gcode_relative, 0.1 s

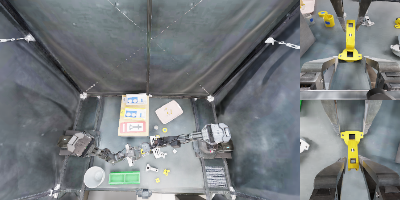R -47 -18 53, -13 48 -87, 96 27 0, 18. L -63 45 17, 24 -82 -52, -96 -28 0, 49. Camera -164 1 1135, 44 -2 -90, 1 -100 3

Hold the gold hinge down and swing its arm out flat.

T1 G91 G1 X0.0 Y-0.6 Z-2.0 A0.0 B-0.1 C0.2 S13.3
T2 G91 G1 X0.0 Y0.0 Z0.0 A0.0 B0.0 C0.0 S6.8
